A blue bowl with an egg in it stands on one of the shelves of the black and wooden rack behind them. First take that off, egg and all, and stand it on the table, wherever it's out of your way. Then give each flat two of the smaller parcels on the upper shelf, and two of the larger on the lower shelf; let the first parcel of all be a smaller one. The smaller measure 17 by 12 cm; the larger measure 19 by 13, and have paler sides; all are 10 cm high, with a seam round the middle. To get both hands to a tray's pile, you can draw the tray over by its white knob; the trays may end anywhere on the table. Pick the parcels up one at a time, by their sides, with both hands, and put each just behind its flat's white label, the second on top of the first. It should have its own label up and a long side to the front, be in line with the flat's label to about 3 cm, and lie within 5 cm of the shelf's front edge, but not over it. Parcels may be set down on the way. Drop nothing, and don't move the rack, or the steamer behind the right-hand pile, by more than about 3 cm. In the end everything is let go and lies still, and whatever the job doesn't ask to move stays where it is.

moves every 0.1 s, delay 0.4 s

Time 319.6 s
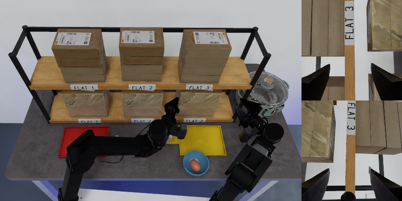C552 R599701405448493585501400492065 L534699405542492590500600508065

hold
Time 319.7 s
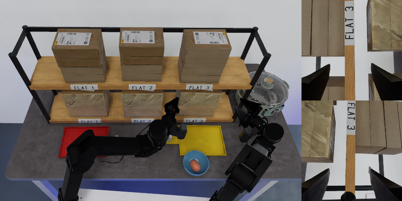C552 R599701405448493585501400492065 L534699405542492590500600508065

done
